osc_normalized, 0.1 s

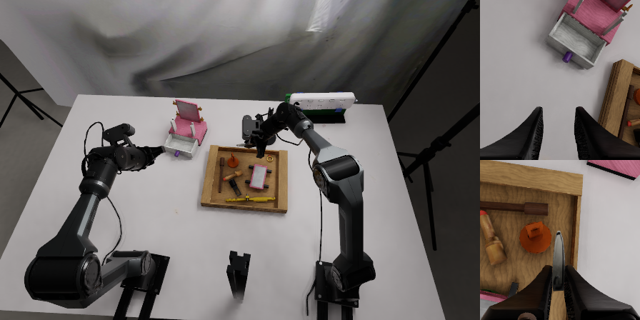R 433 -10 112, 6 52 -85, 99 4 9, 10. L 293 296 219, 54 -6 -84, 28 -93 25, 25. Camera -119 -6 930, 51 2 -86, 5 -100 0

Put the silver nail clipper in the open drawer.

[0.016, 0.053, 0.032, 0.010, -0.044, 0.009, 1.00, 0.020, -0.021, -0.004, -0.038, 0.015, 0.028, 0.52]
